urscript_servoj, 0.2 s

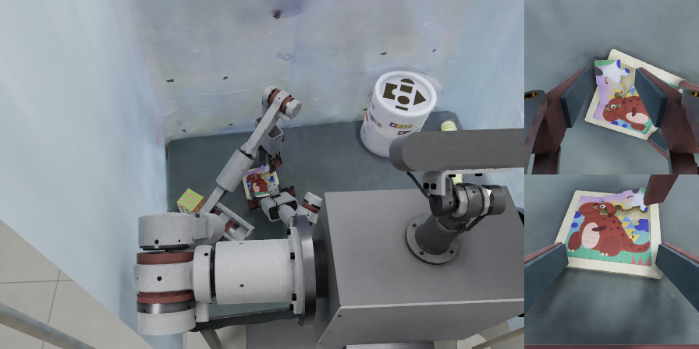R joints 120 -115 -148 -70 -20 73 48, 419 200 11, 70 22 -68, 29 -96 0, 78. L joints -115 -97 127 -94 -10 118 16, 504 190 36, 0 1 -100, -84 -54 -1, 46. Camera -206 237 1112, 53 -2 -85, -4 -100 0
servoj([2.0967, -2.0004, -2.5872, -1.2235, -0.3537, 1.2705, 0.8353]) # right
rq_move(0) # right
servoj([-2.0051, -1.6926, 2.2240, -1.6484, -0.1821, 2.0621, 0.2763]) # left
rq_move(106) # left

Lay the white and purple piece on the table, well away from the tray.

servoj([2.1025, -2.0172, -2.5646, -1.2027, -0.3388, 1.2998, 0.8237]) # right
servoj([-1.9976, -1.6910, 2.2196, -1.6330, -0.1750, 2.0452, 0.2636]) # left
rq_move(102) # left
